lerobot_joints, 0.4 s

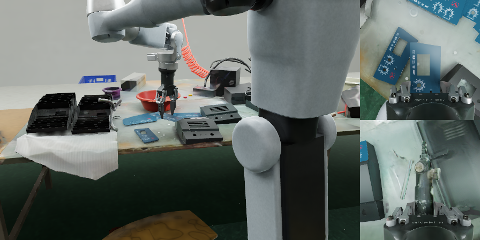R joints -7 18 -51 107 145 -22 62, 435 -356 78, 23 -1 -97, -46 -88 -10, 38. L joints -8 -57 62 -82 -167 14 -81, 500 111 80, 0 3 -100, 38 -93 -3, 60. Camera -522 625 449, 82 -46 -32, -49 -87 0
{"right_j1.pos": -6.7, "right_j2.pos": 17.7, "right_j3.pos": -50.6, "right_j4.pos": 107.4, "right_j5.pos": 145.2, "right_j6.pos": -22.3, "right_j7.pos": 62.4, "right_grip.pos": 37, "left_j1.pos": -7.6, "left_j2.pos": -57.5, "left_j3.pos": 61.5, "left_j4.pos": -82.4, "left_j5.pos": -166.5, "left_j6.pos": 14.0, "left_j7.pos": -80.6, "left_grip.pos": 59}

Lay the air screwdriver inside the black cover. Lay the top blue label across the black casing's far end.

{"right_j1.pos": -7.3, "right_j2.pos": 12.8, "right_j3.pos": -50.0, "right_j4.pos": 98.4, "right_j5.pos": 138.5, "right_j6.pos": -38.0, "right_j7.pos": 44.3, "right_grip.pos": 0, "left_j1.pos": -4.1, "left_j2.pos": -62.4, "left_j3.pos": 56.2, "left_j4.pos": -79.9, "left_j5.pos": -164.9, "left_j6.pos": -3.5, "left_j7.pos": -85.3, "left_grip.pos": 54}
